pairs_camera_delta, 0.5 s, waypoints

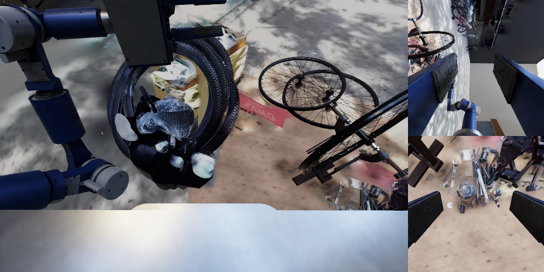R 738 300 674, 18 21 96, 88 40 -25, 86. L 21 -208 336, 99 -10 6, 0 -54 -84, 45. Base. Camera 1020, 0 -54 -84

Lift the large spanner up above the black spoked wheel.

R: position x=+0 y=+2 z=+3 rotation rx=+0.2 ry=+0.1 rz=+0.1 | L: position x=+0 y=+3 z=+5 rotation rx=-0.1 ry=-0.4 rz=-0.1 grip=-1 | base forward=-1 left=+0 turn_left=+0.0
